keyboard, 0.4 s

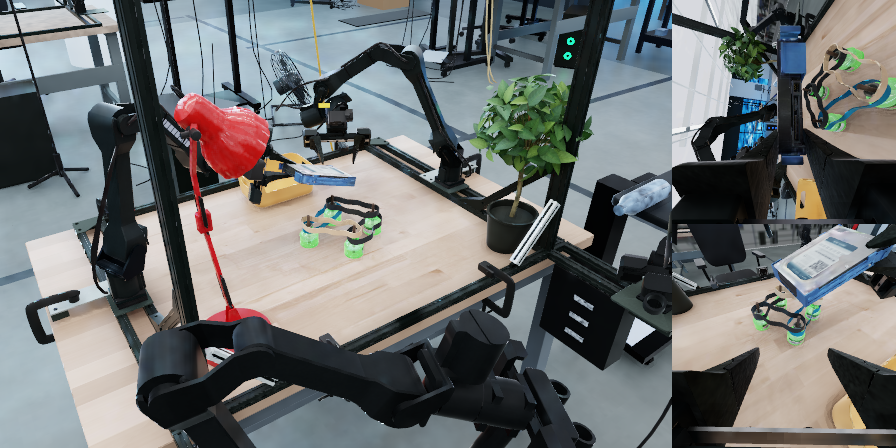R 0 658 1371, 4 53 -85, -100 0 -4, 78. L -116 606 1215, 96 25 15, -21 94 -26, 25. Camera 784, 0 53 85, 100 1 0

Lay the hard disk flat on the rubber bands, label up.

L> d16 f14 s2 i4 e4 l2 x25
